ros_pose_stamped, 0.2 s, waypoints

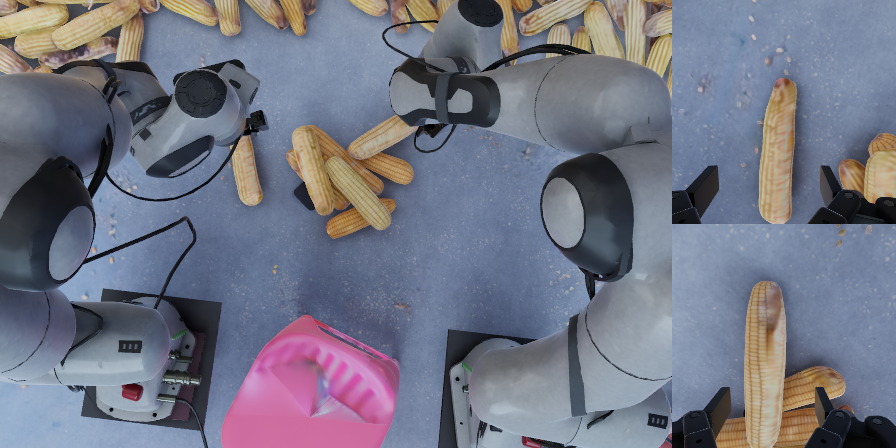R 476 -114 123, -17 17 -97, -72 -70 1, 72. L 394 222 144, 12 5 -99, 37 -93 0, 84. Camera 71 -16 1304, 15 2 -99, 11 -99 0
right_pose: {position: {x: 0.4759, y: -0.1140, z: 0.1234}, orientation: {x: -0.914, y: 0.388, z: 0.112, w: 0.044}}
right_gripper: {position: 0.0725}
left_pose: {position: {x: 0.3939, y: 0.2218, z: 0.1435}, orientation: {x: -0.980, y: -0.186, z: -0.065, w: 0.014}}
left_gripper: {position: 0.0839}

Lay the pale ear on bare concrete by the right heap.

right_pose: {position: {x: 0.4813, y: -0.1061, z: 0.1122}, orientation: {x: -0.904, y: 0.407, z: 0.118, w: 0.053}}
right_gripper: {position: 0.0727}
left_pose: {position: {x: 0.3956, y: 0.2209, z: 0.1435}, orientation: {x: -0.980, y: -0.186, z: -0.066, w: 0.013}}
left_gripper: {position: 0.0844}
